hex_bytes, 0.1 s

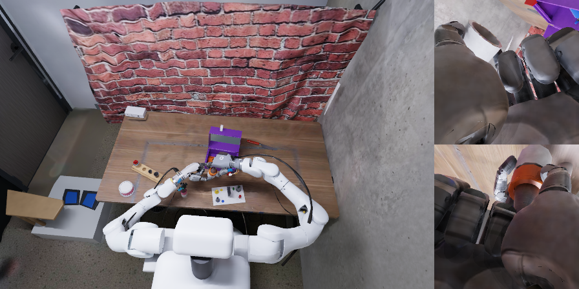R 5 1230 650, -20 97 14, 69 24 -68, 41, tips -63 -139 235, -61 -192 236, -28 -144 134, -8 -148 132, 10 -153 129. L -13 1273 651, 89 42 -17, 22 -7 97, 43, tips -70 140 220, -71 195 220, -32 146 134, -10 144 129, 6 152 117. Camera 1440, 2 83 56, 100 -2 0

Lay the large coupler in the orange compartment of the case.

7FB7FE7FA7D4828727FFF80080080080080080080080080080080080080080080080480880A8AA7C384EFFF800800800800800800800800800800800800800800800
